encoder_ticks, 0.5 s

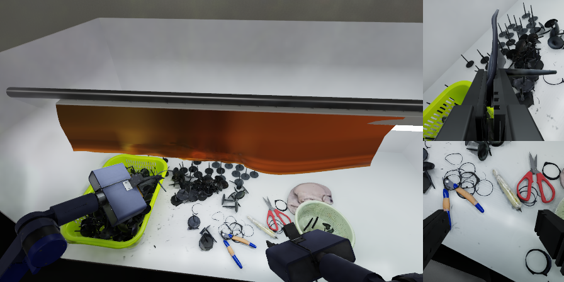R joints -64 99 77 -140 -4 93 -12, 520 -182 158, 61 20 -77, 32 -95 0, 59. L joints 30 81 -59 -100 -26 50 31, 690 189 198, 71 -58 -40, -71 -57 -42, 4. Base. Camera 292 -1 698, 76 0 -65, -1 -100 0
1316,3174,2922,458,2002,3112,1909,59,2390,2965,1382,911,1747,2613,2398,4,0,0,2048

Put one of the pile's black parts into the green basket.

1316,3174,2922,458,2002,3112,1909,58,2236,2851,1370,945,1606,2867,2374,0,0,0,2052
